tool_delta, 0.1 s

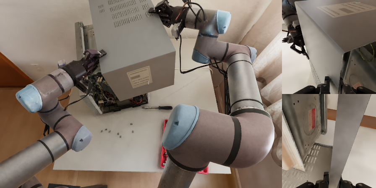R 33 487 657, -82 22 53, -29 -95 -6, 17. L -176 508 434, 56 28 78, -35 93 -8, 18. Camera 915, -3 89 45, 100 4 0

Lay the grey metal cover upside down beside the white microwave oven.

R499510497500500500483 L498493498502500499482
